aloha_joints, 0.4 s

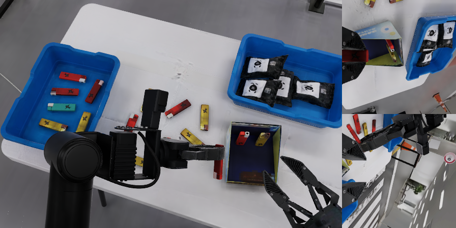R joints 22 -33 12 -118 1 -12 24, 378 -59 223, 62 78 -10, 74 -54 40, 42. L joints 0 2 14 -120 60 89 5, 403 64 144, 45 -69 -56, -20 -69 70, 23. Camera 126 82 874, 42 14 -90, 31 -95 0
[0.000, 0.040, 0.252, -2.101, 1.046, 1.557, 0.095, 0.21, 0.377, -0.577, 0.206, -2.058, 0.024, -0.215, 0.415, 0.39]

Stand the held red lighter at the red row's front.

[-0.224, 0.309, 0.003, -1.507, 2.247, 1.209, 1.126, 0.11, 0.281, -0.606, 0.261, -2.040, 0.099, -0.197, 0.482, 0.39]
